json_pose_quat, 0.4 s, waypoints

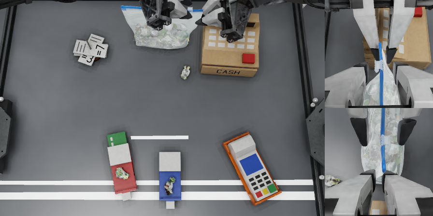R 278 -101 120, 1 78 -62, 100 -1 0, 6. L 284 -69 159, -1 -78 -63, -100 2 0, 28. Camera -158 -16 826, 28 1 -96, 0 -100 -1
{"right": {"position": [0.278, -0.101, 0.120], "rotation": [0.306, -0.640, -0.632, -0.310], "gripper": 0.006}, "left": {"position": [0.284, -0.069, 0.159], "rotation": [0.308, 0.633, -0.643, 0.301], "gripper": 0.028}}

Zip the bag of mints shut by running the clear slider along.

{"right": {"position": [0.279, -0.100, 0.122], "rotation": [0.308, -0.638, -0.633, -0.312], "gripper": 0.000}, "left": {"position": [0.285, -0.075, 0.156], "rotation": [0.312, 0.630, -0.641, 0.309]}}
